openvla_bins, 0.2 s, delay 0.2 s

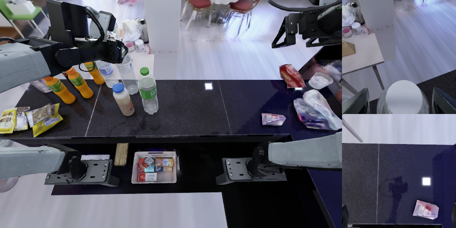R 339 -196 394, -3 2 100, 100 -4 4, 98. L -190 -234 506, 27 -45 85, 95 29 -15, 61. Camera 554, 2 -51 -86

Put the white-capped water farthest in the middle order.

128 128 128 128 128 128 255 128 128 128 128 128 128 146
